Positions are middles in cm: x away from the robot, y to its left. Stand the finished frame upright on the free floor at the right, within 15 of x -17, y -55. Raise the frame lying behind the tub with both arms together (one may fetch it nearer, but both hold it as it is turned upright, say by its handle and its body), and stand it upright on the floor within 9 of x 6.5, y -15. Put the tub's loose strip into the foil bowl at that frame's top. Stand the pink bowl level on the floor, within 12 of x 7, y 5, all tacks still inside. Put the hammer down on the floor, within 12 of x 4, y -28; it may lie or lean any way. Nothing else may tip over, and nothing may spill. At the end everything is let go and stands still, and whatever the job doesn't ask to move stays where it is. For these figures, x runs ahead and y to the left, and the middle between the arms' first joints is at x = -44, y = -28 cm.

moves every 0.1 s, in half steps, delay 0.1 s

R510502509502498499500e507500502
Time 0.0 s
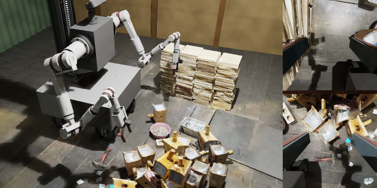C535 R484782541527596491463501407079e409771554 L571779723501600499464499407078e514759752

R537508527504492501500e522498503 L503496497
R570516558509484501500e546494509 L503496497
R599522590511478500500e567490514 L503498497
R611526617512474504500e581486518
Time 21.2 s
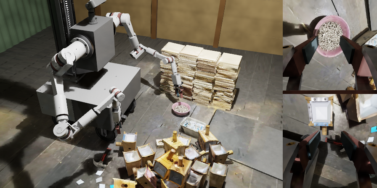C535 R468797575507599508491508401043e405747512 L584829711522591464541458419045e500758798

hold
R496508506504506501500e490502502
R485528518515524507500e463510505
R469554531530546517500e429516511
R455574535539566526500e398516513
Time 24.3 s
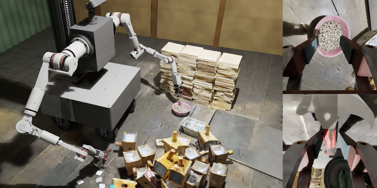C535 R439854568516585549405499532027e348744524 L584829711522591464541458419045e500758798

R498500501500500500474
R500500500500500500474
R498502501500500500474
R499482498
R499462498
R503444486500494500490
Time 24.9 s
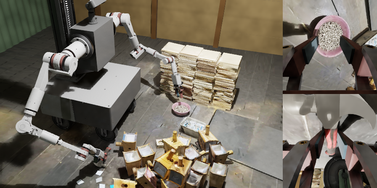C535 R439850568516586549405500531027e348742522 L584829711522591464541458419045e500758798

R510430469500490500490
R515424458500488500490
R519422453499486498490
R511458471497492499490
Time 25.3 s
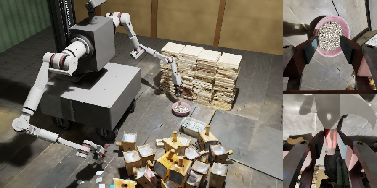C535 R440835561510585551403498523027e349737517 L584829711522591464541458419045e500758798

R505492492
hold
hold
hold
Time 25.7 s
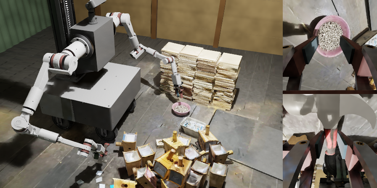C535 R440834559510586550402499521027e350736515 L584829711522591464541458419045e500758798

R520484508504502501490e511506500
R570442530514508497490e536524500
R625386557526512495490e566542501
R653336576536510493490e600552500
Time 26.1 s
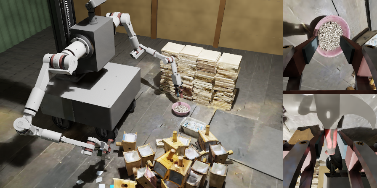C535 R454822566513580559404496527027e359740515 L584829711522591464541458419045e500758798

R653300581538504493490e619548499
R630280578536496493490e631540497
R588296566530490494490e623524498
R554338549521490494490e599512498
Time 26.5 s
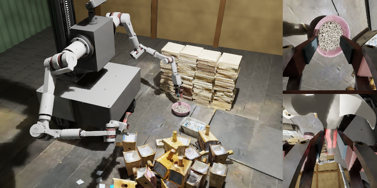C535 R480778583515561578403492524027e381748515 L584829711522591464541458419045e500758798

R528398530511492496490e563504498
R510464511e525500499
R503494501
hold
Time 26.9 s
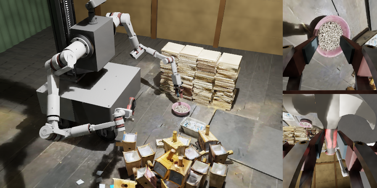C535 R483765586512557581402492520027e392750515 L584829711522591464541458419045e500758798

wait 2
R512508504e506504504
R541538513500502500490e528518518
R577576530e552532538
R600612553498500501490e580542556
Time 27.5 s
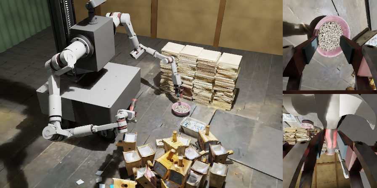C535 R493774589514557581403492522027e399753520 L584829711522591464541458419045e500758798

R608644576492496501490e597544573
R604668599486492503490e610540588
R589680617479484501490e619532599
R564680619473476501490e615518605
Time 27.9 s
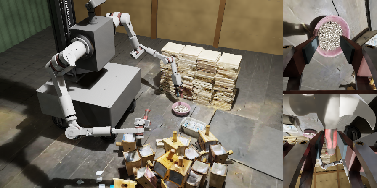C535 R514811607508566574402494517027e420760536 L584829711522591464541458419045e500758798

R543668612470472500490e608508605
R526646595469472496490e591498599
R514618574469472496490e574492588
R508586546473476497490e557490569
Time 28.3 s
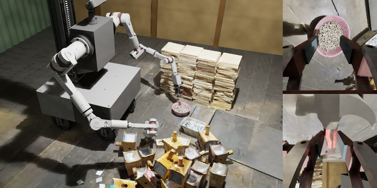C535 R520843627496582557400497497027e439762555 L584829711522591464541458419045e500758798

R505546526486486497490e532492542
R500514513495494498490e510498516
R501502504
hold
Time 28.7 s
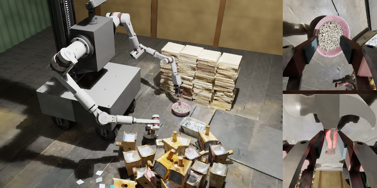C535 R521849630494586551401499490027e445761562 L584829711522591464541458419045e500758798

hold
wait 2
R500504500
R500510500
R500516500
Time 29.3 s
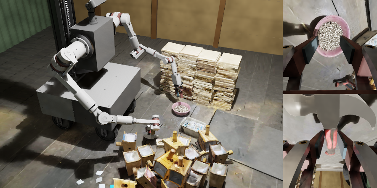C535 R521850630494586551400498490027e445761563 L584829711522591464541458419045e500758798

R500520500
R498520501
R498520501
R498512501
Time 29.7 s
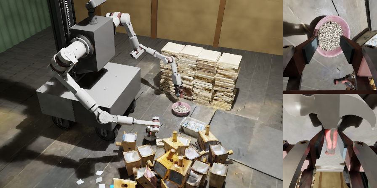C535 R522854630494586550400499490027e445761564 L584829711522591464541458419045e500758798

hold
R500500500500500500518
R500500500502500499518
R500500500502500499516
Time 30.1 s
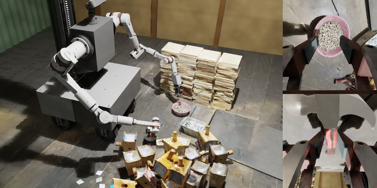C535 R522854630494586551400499490039e445761565 L584829711522591464541458419045e500758798

hold
hold
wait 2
R500476500
R500454500
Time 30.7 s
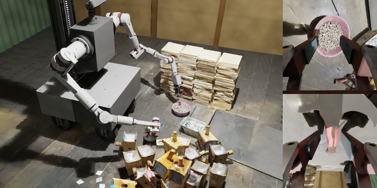C535 R522852631495585552401500490043e445761563 L584829711522591464541458419045e500758798

R504436488504502499500
R505424473508502497500
R509420450512504491500
R513418436517508489500
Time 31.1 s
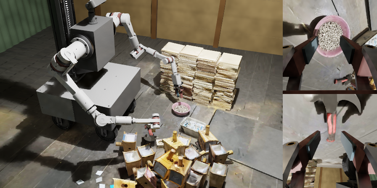C535 R523836626498582557400503492043e441760555 L584829711522591464541458419045e500758798

R513418429519510489500
R511420426519508489500
R508422427519508489500
R511422426519510489500
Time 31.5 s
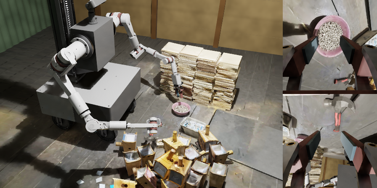C535 R527817610509572568401513499043e433759542 L584829711522591464541458419045e500758798

R510422428519508489493
R512422428519508489493
R507458459511504494495
R502490487
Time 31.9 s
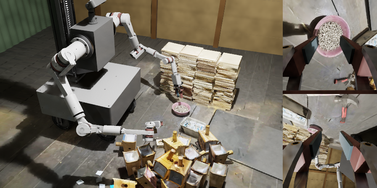C535 R529802597518562577402520507037e428758535 L584829711522591464541458419045e500758798

hold
hold
hold
L505502492501502497500e502502493
L517512466502506493500e512506474
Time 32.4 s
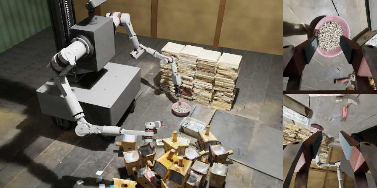C535 R529802597518562577402520507037e427758535 L584830710522591464540458419045e501759796

L534522428502514487500e527508452
L547524394501522480500e542506427
L555520363504530475500e551502407
L560512338507538468500e562492388
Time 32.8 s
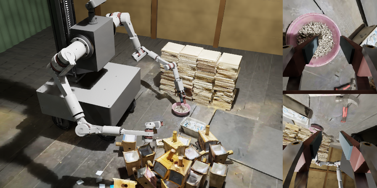C535 R529802597518562577402520507037e427758535 L594835689529588462520456413045e508759782

L561496316509544461500e566482378
L556476303511550455500e566468370
L550456297514554450500e562456367
L544436305515554448500e555446371
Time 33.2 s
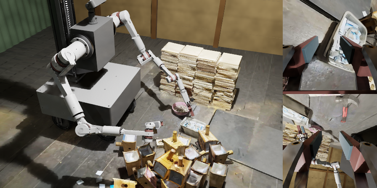C535 R529802597518562577402520507037e427758535 L607831648542579456472465411045e521753757

L536424319517554447500e548438380
L526422344516548451500e537438395
L520422367514542457500e527442411
L511438402511532466500e517454434
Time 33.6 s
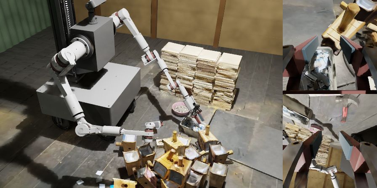C535 R529802597518562577402520507037e427758535 L612815613551568447433492426045e529743735

L503462444506518481500e508474463
L503486480502506493500e503488486
L501498496
hold
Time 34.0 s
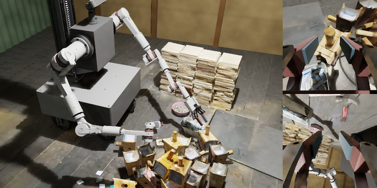C535 R529802597518562577402520507037e427758535 L613811606552565444427500432045e531738728

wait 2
L505506492
L512514485
L507512491
L506508487e475512471
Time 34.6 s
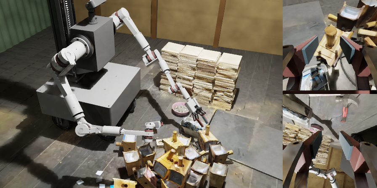C535 R529802597518562577402520507037e427758535 L614813604552565444427500432045e529737724

L512514485e470510458
L511518483
L506512487
L509510488
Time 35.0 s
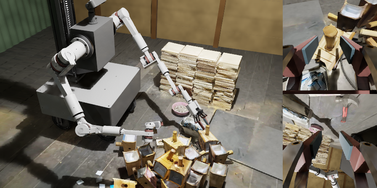C535 R529802597518562577402520507037e427758535 L617817602552565445427500432045e526736716

L514514486
L513516483
L509508488
L502500493
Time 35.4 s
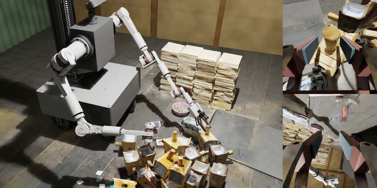C535 R529802597518562577402520507037e427758535 L619819599552565444427500432045e524731708

hold
L500500500500500500460
L500500500500500500460
L500500500500500500466
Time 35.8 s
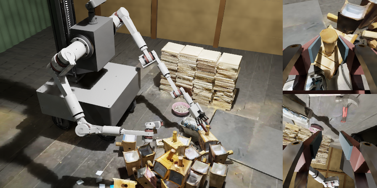C535 R529802597518562577402520507037e427758535 L619819599552565444427501432027e524730706

L500500500500500500474
L500500500500500500474
L500500500500500500474
L501480502
L500460500
L501444502
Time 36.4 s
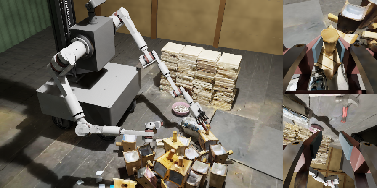C535 R529802597518562577402520507037e427758535 L619816600552565445428500431027e525732710

L501430502e512518540
L488424507501504497490e507528549
L473424508499506498490
L461418510499508496490
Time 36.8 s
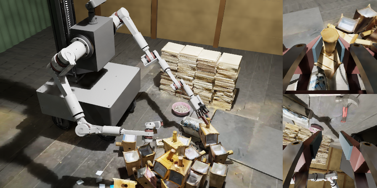C535 R529802597518562577402520507037e427758535 L616799600551565444426501433027e528737721

L452420515500510494490
L450420516498512494490e497530550
L448422515499512496490e490528538
L447420513499510496490
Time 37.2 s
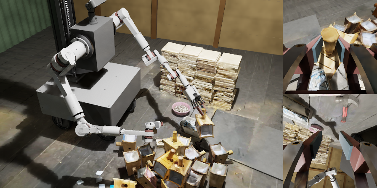C535 R529802597518562577402520507037e427758535 L605782603549563440420504440027e530741732

L449418512498510494490
L472452506499506496490
L497490503e493508498
Le491508493
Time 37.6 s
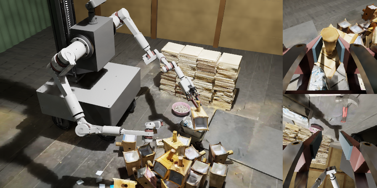C535 R529802597518562577402520507037e427758535 L599771604548561437418506444027e530742737

hold
hold
hold
L495500504e498504505
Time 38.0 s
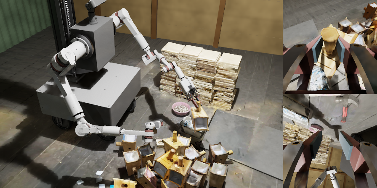C535 R529802597518562577402520507037e427758535 L598772604547562437418506444027e529744738

L481508518499506498490e492518526
L462516537501514496490e484532555
L445522558500520494490e475544577
L429520573499524492490e465548598
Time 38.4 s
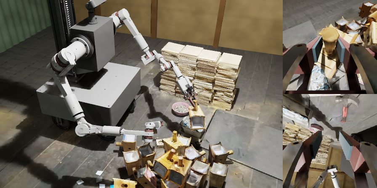C535 R529802597518562577402520507037e427758535 L590772610543559432412508452027e525749747

L414518584500526489490e457546609
L403508590500528487490e450540616
L394498589500528487490e446532615
L393490588500526487490e447522611
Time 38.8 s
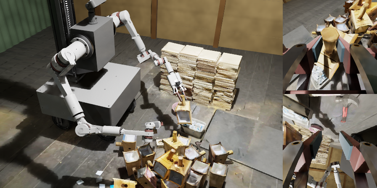C535 R529802597518562577402520507037e427758535 L569773628532555423405517472027e516757770

L398482577498524488490e449512601
L411474564498522488490e457504588
L431482551498518490490e468498565
L460488530498510494490e481498541
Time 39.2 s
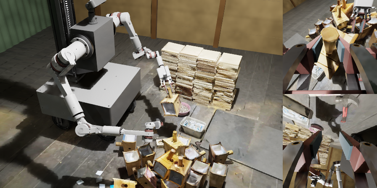C535 R529802597518562577402520507037e427758535 L550766641524550416404524487027e511756788

L485504516503504497490e447542487
L498506507e409586454
L498500501e400600447
Le401598444
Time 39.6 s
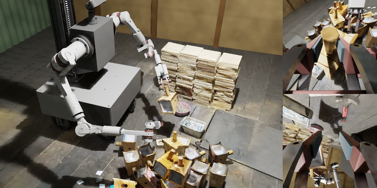C535 R529802597518562577402520507037e427758535 L548767643523550417404526489027e519746797

Le397602444
Le395604445
Le395604445
R500498511504500499500e497504503
R500490534516500492500e488512513
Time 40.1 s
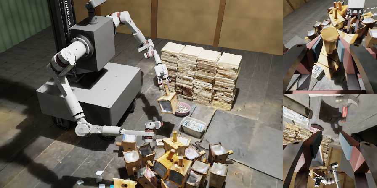C535 R529802598518561577402520506037e426759536 L548767643523550417404526489027e519746797

R500478559531500485500e477522523
R502468571540502481500e469528532
R506464568544508480500e463532539
R511462553546516479500e457534541
